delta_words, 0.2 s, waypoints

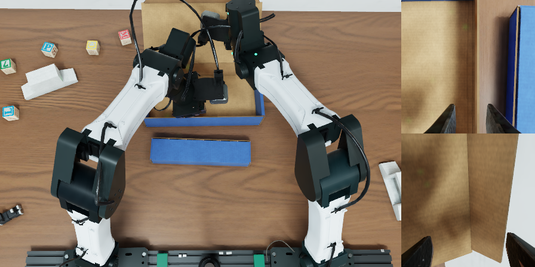R 106 697 552, -3 46 89, -2 -89 46, 59. L 22 777 334, 47 88 3, 3 2 -100, 26. Camera 903, 2 95 32, 100 -2 0

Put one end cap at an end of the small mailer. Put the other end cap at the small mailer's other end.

R down 3 tipaway 0 open 1 L down 3 near 2 tipnear 1 open 1
